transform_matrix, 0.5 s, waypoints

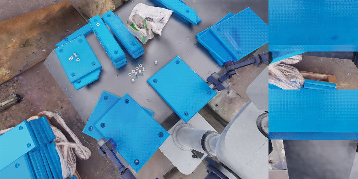R 109 -433 36, -4 1 -100, 100 -4 -4, 75. L 329 550 65, -3 3 -100, -100 -6 3, 73. Camera 326 287 1196, 18 -16 -97, -67 -74 -1
right matrix: 0.042 0.998 -0.040 0.109 0.999 -0.042 0.006 -0.433 0.004 -0.040 -0.999 0.036; gripper: 0.075
left matrix: 0.056 -0.998 -0.029 0.329 -0.998 -0.057 0.028 0.550 -0.029 0.027 -0.999 0.065; gripper: 0.073

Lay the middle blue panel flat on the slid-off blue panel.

right matrix: 0.039 0.999 -0.036 0.109 0.999 -0.038 0.024 -0.428 0.022 -0.037 -0.999 0.037
left matrix: 0.064 -0.997 -0.032 0.328 -0.998 -0.064 -0.006 0.491 0.003 0.032 -0.999 0.066; gripper: 0.074
